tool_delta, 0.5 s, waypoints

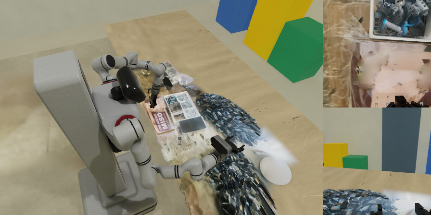R 399 929 552, 77 25 59, 61 -1 -79, 63. L -74 1078 933, -21 97 -8, 36 0 -93, 1. Camera 1105, 0 76 65, 100 0 0

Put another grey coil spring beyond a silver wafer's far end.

L499501488500500500506
